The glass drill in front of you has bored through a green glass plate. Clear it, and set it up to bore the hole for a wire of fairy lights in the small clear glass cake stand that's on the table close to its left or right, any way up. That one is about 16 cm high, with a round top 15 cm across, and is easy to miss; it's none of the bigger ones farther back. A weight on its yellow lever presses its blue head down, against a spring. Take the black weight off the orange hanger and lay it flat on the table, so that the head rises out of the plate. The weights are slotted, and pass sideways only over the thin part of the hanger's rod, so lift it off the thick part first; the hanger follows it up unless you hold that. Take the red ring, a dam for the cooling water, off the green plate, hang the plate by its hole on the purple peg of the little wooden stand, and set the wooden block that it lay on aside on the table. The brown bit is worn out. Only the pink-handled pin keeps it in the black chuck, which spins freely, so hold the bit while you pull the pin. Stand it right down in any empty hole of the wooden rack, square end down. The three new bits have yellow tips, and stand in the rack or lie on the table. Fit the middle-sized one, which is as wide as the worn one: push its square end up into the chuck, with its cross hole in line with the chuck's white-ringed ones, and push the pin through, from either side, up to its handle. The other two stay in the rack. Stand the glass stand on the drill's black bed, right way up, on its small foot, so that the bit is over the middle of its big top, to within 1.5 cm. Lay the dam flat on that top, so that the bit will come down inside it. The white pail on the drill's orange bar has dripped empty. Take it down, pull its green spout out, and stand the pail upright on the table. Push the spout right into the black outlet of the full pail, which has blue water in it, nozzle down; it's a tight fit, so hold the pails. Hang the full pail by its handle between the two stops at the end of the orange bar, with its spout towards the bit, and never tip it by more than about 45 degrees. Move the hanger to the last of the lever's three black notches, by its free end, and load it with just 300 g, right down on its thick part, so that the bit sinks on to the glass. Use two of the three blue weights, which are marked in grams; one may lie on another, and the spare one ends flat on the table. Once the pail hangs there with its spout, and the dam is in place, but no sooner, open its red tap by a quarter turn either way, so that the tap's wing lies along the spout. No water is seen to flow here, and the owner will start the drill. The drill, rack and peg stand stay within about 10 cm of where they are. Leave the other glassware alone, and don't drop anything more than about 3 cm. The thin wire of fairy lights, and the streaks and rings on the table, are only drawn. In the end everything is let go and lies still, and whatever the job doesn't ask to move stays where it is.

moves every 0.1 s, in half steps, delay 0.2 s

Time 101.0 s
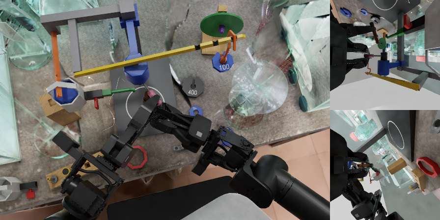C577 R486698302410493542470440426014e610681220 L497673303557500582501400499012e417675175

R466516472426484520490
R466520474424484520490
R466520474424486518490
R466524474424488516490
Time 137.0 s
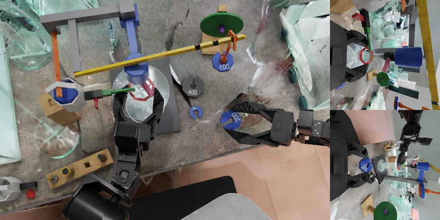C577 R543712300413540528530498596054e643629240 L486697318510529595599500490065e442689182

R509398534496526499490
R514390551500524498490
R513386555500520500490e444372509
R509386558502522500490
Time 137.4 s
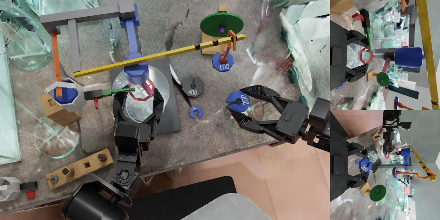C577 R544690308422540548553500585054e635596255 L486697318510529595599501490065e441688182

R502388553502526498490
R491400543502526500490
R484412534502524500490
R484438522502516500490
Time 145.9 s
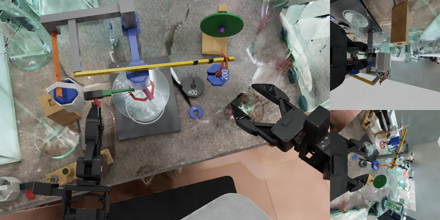C577 R546687310439541568574500567067e631593262 L459690300502499600497400499019e449677150

L482506434498500500540
L479504442498500500524e472448457
L482504461498500502512e476462472
L488504474498500502505
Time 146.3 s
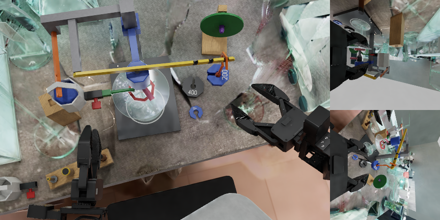C577 R546687310439541568574500567067e631593262 L456690288501498600497400498062e447668141

L494500487
L499502494
hold
hold
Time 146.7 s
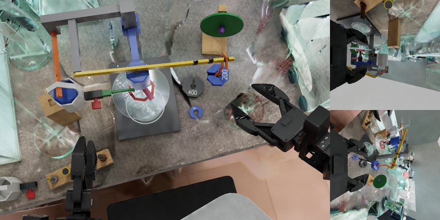C577 R546687310439541568574500567067e631593262 L454690283501499600498400499070e444663137

hold
hold
hold
hold
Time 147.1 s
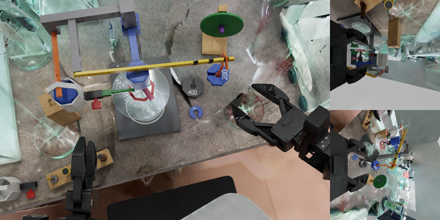C577 R546687310439541568574500567067e631593262 L454690283501499600498400499070e444663137

hold
hold
hold
hold
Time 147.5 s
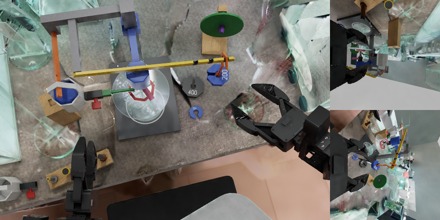C577 R546687310439541568574500567067e631593262 L454690283501499600498400499070e444663137

hold
hold
hold
hold
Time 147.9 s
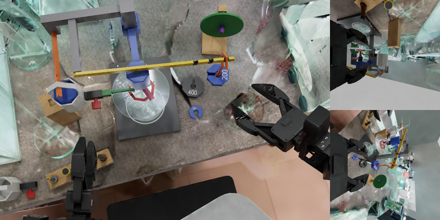C577 R546687310439541568574500567067e631593262 L454690283501499600498400499070e444663137

done
